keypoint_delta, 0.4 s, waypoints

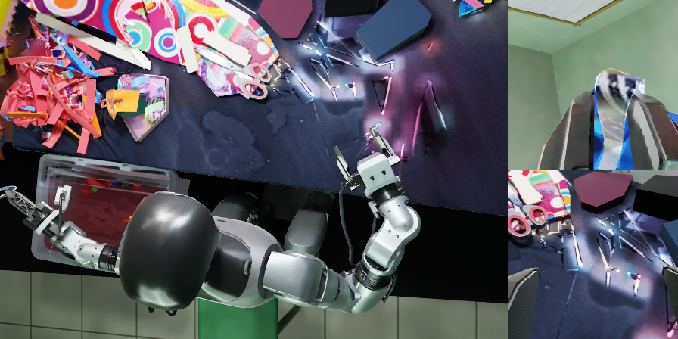R 38 744 49, -44 34 83, 89 1 46, 65. L -710 711 -57, -68 -34 65, -58 79 -20, 15. Camera 934, -21 98 0, 98 21 0

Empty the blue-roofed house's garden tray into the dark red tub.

R500500500 L506475499499523503471542492
